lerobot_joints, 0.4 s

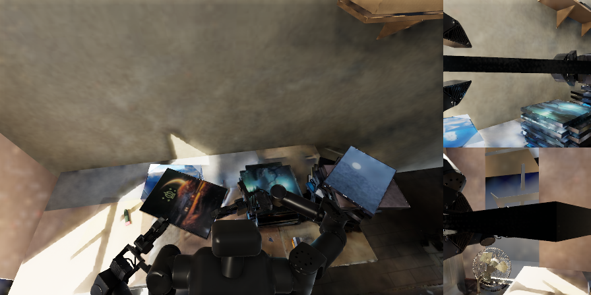R joints -66 -50 81 -110 -149 50 13, 250 78 454, -34 94 0, 0 0 -100, 21. L joints 38 5 62 -122 -8 -78 -42, 223 298 454, 82 -58 0, 0 0 -100, 45. Camera -91 25 1397, 63 2 -78, 3 -100 -1
{"right_j1.pos": -66.5, "right_j2.pos": -50.5, "right_j3.pos": 81.4, "right_j4.pos": -109.6, "right_j5.pos": -148.5, "right_j6.pos": 49.6, "right_j7.pos": 13.0, "right_grip.pos": 20, "left_j1.pos": 38.3, "left_j2.pos": 5.4, "left_j3.pos": 61.7, "left_j4.pos": -121.5, "left_j5.pos": -8.3, "left_j6.pos": -77.9, "left_j7.pos": -42.0, "left_grip.pos": 44}

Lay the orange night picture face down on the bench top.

{"right_j1.pos": -66.5, "right_j2.pos": -50.5, "right_j3.pos": 81.4, "right_j4.pos": -109.6, "right_j5.pos": -148.5, "right_j6.pos": 49.6, "right_j7.pos": 13.0, "right_grip.pos": 0, "left_j1.pos": 38.6, "left_j2.pos": 5.8, "left_j3.pos": 59.7, "left_j4.pos": -124.5, "left_j5.pos": -13.7, "left_j6.pos": -74.5, "left_j7.pos": -37.1, "left_grip.pos": 35}
